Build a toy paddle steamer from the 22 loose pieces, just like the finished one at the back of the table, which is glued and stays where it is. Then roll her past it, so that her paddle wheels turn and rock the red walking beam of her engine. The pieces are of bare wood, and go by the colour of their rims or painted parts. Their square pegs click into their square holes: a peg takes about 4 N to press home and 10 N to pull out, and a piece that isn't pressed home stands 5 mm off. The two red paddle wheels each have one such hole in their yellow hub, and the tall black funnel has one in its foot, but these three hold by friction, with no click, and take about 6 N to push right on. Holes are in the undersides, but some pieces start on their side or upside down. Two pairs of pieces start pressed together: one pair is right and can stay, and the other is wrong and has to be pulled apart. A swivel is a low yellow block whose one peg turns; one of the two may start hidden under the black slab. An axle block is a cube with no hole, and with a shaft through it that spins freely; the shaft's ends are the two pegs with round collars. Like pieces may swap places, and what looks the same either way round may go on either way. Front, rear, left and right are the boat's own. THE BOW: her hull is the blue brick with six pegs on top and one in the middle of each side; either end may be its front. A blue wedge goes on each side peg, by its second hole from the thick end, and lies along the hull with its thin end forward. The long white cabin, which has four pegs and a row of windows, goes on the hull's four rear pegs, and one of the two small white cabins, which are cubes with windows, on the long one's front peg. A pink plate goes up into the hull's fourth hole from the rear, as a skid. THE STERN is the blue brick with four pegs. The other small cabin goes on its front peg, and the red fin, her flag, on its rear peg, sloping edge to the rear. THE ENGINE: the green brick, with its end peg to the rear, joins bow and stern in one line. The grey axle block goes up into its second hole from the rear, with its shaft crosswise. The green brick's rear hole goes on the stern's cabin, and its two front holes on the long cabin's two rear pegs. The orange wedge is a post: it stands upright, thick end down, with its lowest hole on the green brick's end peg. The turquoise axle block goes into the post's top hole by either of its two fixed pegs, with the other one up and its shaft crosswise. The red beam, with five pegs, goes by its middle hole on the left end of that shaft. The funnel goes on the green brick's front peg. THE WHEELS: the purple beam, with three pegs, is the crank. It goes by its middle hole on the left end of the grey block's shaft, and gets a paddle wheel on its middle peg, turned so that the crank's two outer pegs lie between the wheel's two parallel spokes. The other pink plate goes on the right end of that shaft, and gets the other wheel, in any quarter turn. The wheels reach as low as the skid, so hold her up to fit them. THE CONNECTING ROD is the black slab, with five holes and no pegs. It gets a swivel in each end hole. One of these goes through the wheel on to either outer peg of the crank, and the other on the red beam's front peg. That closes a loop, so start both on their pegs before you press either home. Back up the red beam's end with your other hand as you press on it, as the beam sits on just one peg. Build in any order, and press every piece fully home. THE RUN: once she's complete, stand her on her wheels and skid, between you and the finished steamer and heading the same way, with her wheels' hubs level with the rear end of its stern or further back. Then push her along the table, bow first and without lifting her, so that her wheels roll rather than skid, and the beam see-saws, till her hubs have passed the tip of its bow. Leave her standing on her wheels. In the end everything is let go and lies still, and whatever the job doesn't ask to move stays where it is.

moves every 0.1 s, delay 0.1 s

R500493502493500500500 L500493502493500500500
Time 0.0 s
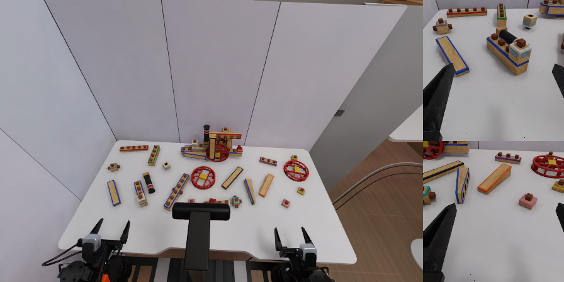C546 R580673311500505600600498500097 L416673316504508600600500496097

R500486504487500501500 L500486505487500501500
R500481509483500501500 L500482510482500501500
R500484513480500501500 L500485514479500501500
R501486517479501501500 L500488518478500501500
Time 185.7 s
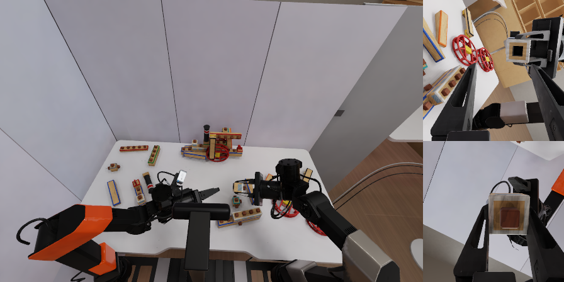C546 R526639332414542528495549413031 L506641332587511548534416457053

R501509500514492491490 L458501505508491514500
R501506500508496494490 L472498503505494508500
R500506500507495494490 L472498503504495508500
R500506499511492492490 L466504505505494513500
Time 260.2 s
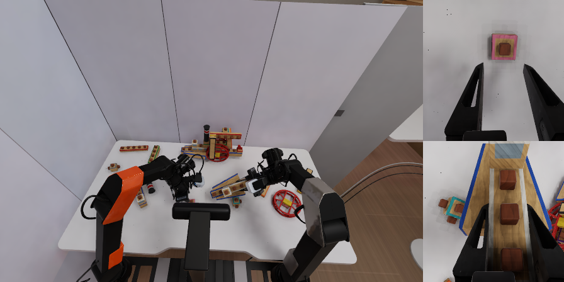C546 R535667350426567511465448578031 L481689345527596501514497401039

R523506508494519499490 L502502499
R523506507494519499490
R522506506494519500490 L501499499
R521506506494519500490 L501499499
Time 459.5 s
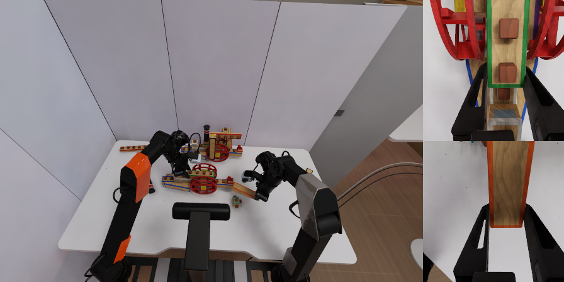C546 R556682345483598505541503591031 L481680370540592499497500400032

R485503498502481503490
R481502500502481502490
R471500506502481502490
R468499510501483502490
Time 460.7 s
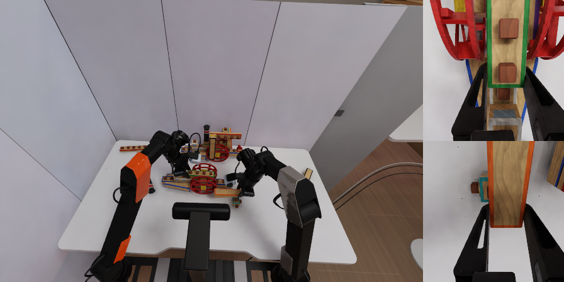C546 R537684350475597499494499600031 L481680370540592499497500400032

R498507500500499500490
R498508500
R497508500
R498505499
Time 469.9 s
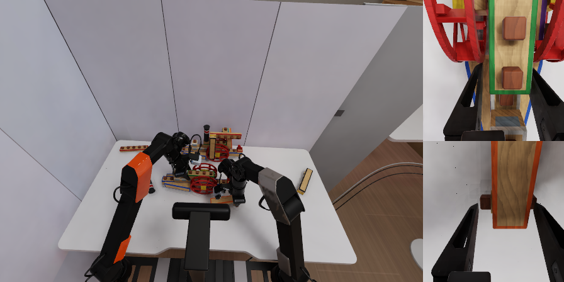C546 R536694347506600501491500600053 L481683370539592498497499400040

R496496501 L499495498
R497497501 L499497499
R499497501
R499489500 L489494498
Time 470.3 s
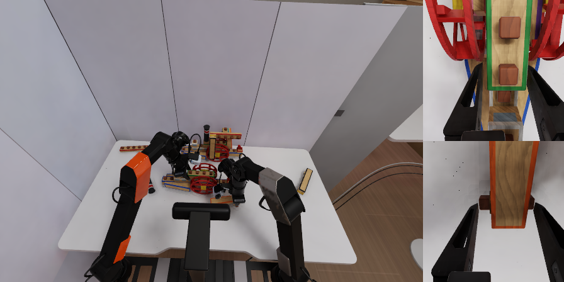C546 R535693347505600502491499600053 L481681370539592499497500400040

R498480499 L479487496
R492478499 L474477492500495499500
R485480499501500501500 L473470488501491499500
R483485498 L478470486502491498500
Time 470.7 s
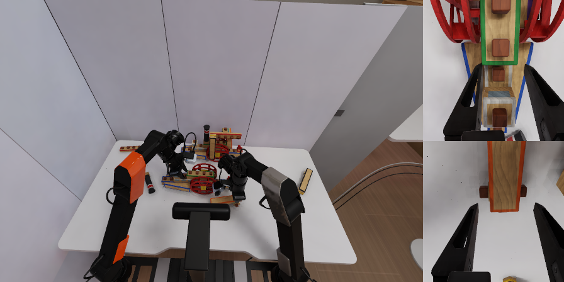C546 R532684347503600504492496600053 L474676367539592499501498400040

R477495498501499500485 L481468484504489497500
R470501498501500501485 L480469481504486497500
R471504498500499500491 L482471481504487497500
R481510498497499497500 L480470481505486497500
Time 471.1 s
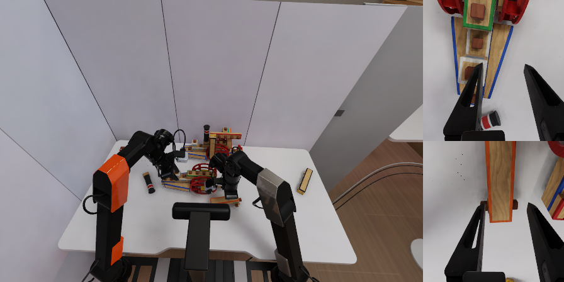C546 R524681347500600506492494600039 L469668361541591505515499401040

R488516498494499493500 L478471480505484497500
R493517498494499493500 L482477483505488497500
R496513499496500496500 L480477483506487496500
R499508500498500498500 L476477481505483496500
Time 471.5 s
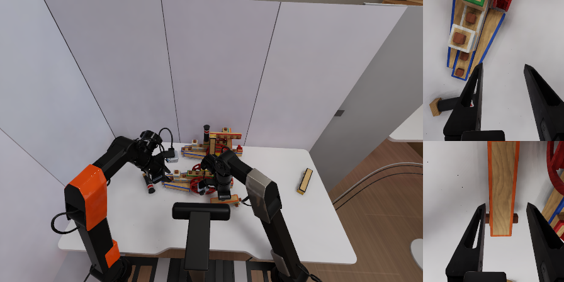C546 R519685346505600501491499600039 L462659353543589517535501406040

R500503500 L481483485504488498500
R501502500 L479482486506488497500
R501502499 L474484486505483496500
L467486484505480496500
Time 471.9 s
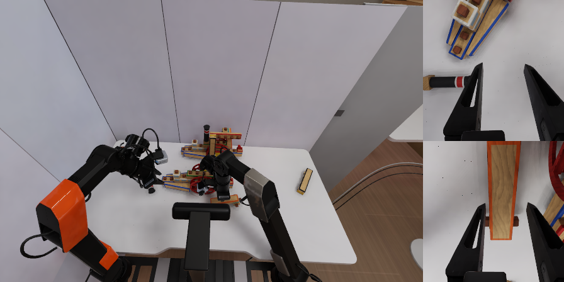C546 R519685346506600501491500600039 L453655347541587528553502415040

L466484485507480495500
L464489488507480495500
L463493491507480495500
L461497493506479495500
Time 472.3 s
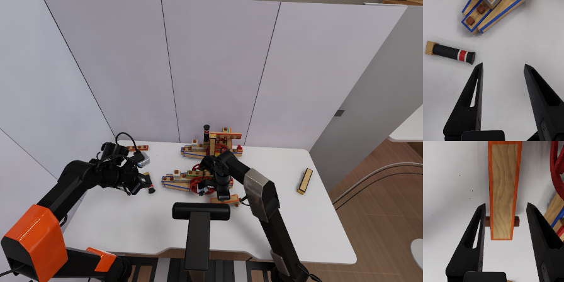C546 R519686346506600501491500600039 L441651343537582544573503432040

L460500495506479495500
L460504498507480496500
L463507499506482496500
L471506499504485497500
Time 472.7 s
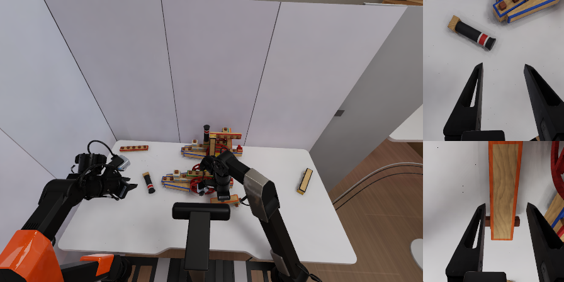C546 R519686346506600501491500600039 L427653343531576557588501452040

L476507500503488498500
L482508501503492499500
L484509501502492499500
L487506501502494499500
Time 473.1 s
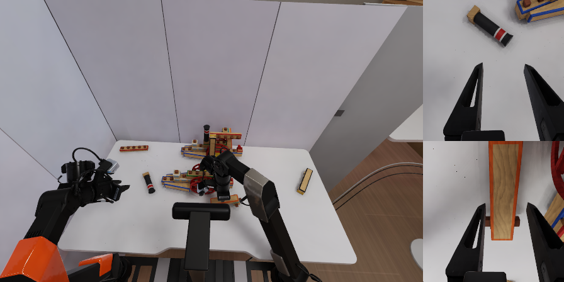C546 R519686346506600501491500600039 L421656343526574563592500462040

L489505501502495499500
L490504501502496500500
L491504500501496500500
L492504500501496499500
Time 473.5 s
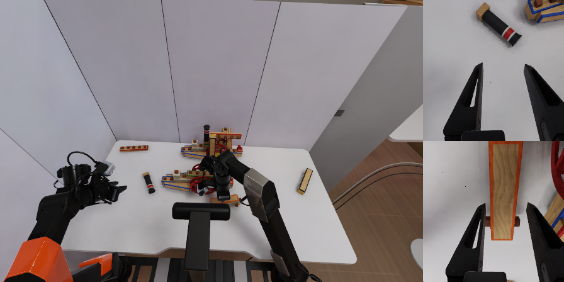C546 R519686346506600500491500600039 L418658343523572565594500467040

L492505501501496499500
L493503501501497500500
L496501500
L498500500
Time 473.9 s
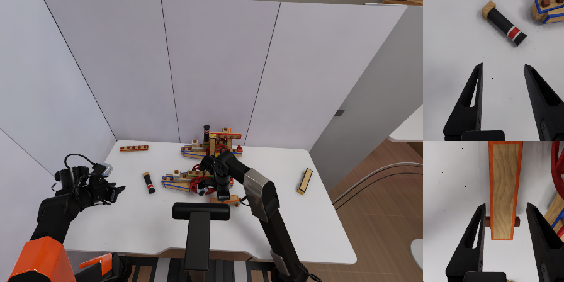C546 R519686346506600500491500600039 L416659343522571567595499470040

hold
L498500501
L498500501
hold
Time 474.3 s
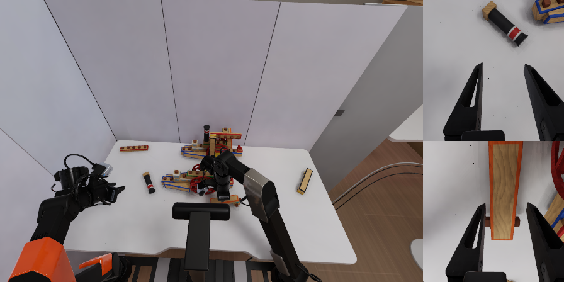C546 R519686346506600500491500600039 L415659343521571567596499470040

hold
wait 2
R500509500
R500516500
R501516499
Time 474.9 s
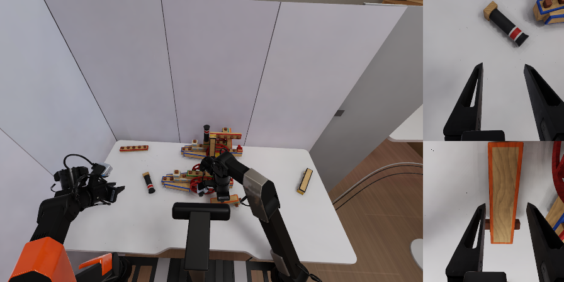C546 R519688346506600500491500600039 L415659343521571567596500471040

R502511500
R502508501
R501504501
R501503501
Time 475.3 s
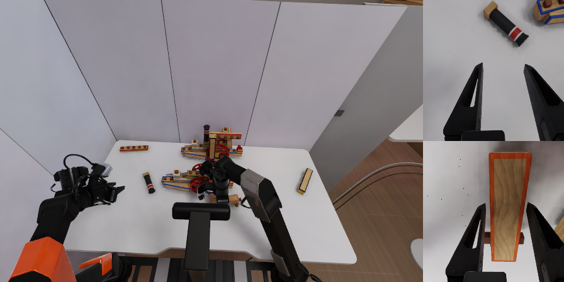C546 R519694346507600499491501600039 L415659343521571567596500471040

R501504502
R502505502
R502503501
R501503501
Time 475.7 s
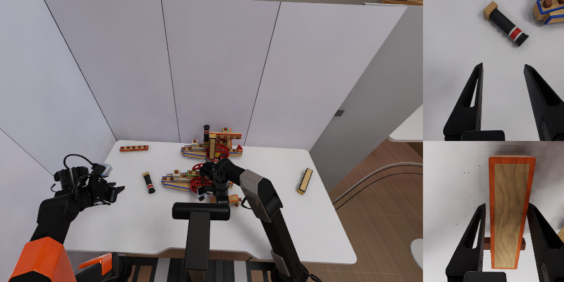C546 R519696346507600500491501600039 L415659343521571567596500471040

R500504501
R500502501500501500461
R500501501500501500461
R500501501500500500470
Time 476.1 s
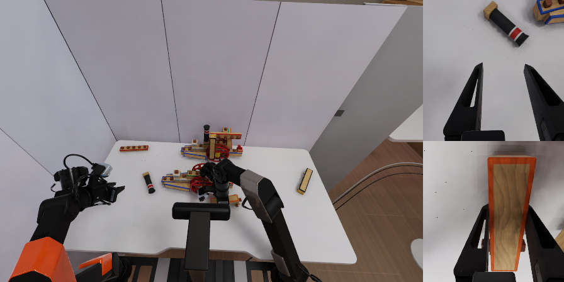C546 R519697346507600500491500600031 L415659343521571567596500471040

R500501501500500500470
R500500501500500500470
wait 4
L507504505499508500519
L515508510497516500519
L518512514495519500511
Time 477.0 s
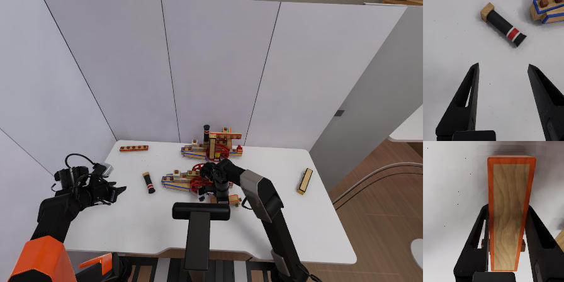C546 R519697346507600500491500600031 L417660345526571565592501462057

L520513515495520499500
L521514515495520498500
L521515515496520498500
L521515515496521498500
